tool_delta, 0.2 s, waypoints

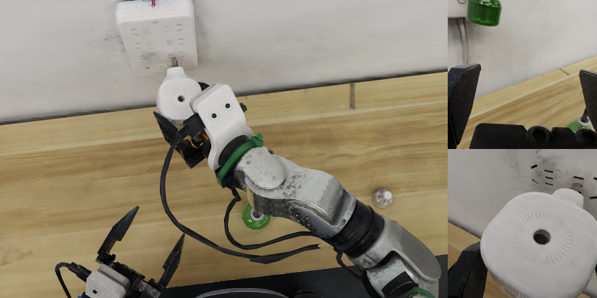R -56 804 246, -63 36 68, 76 14 63, 61. L -87 860 93, 50 0 86, 86 1 -50, 65. Camera 1043, 0 97 23, 100 0 0

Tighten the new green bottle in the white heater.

R501501501500501500460 L500500500500500500501
